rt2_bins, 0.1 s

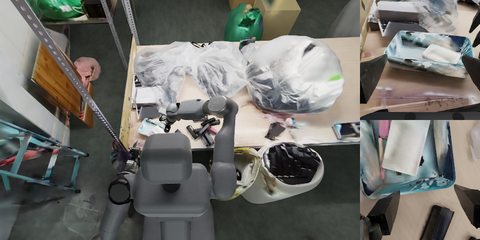R 496 60 78, 11 19 -98, 93 -37 4, 70. L 362 219 135, 95 -16 -27, -16 -99 1, 88. Camera -177 -49 1339, 51 2 -86, 0 -100 -2

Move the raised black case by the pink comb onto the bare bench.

0 129 116 128 125 127 141 54 128 128 128 128 128 128 0
